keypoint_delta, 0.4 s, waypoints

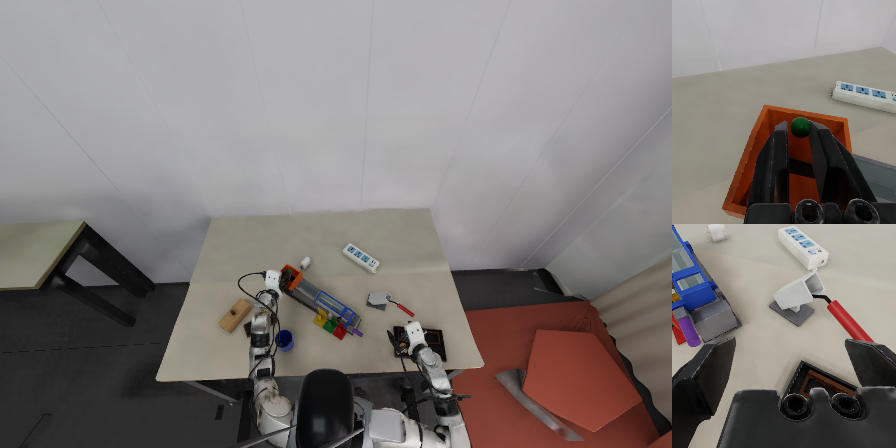R 195 961 330, -36 47 81, 92 1 40, 81. L -211 908 528, 33 25 91, 94 -2 -34, 14. Camera 1093, -2 76 65, 100 3 0

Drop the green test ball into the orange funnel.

R500500500504500502496500498 L509502506493493504506492499
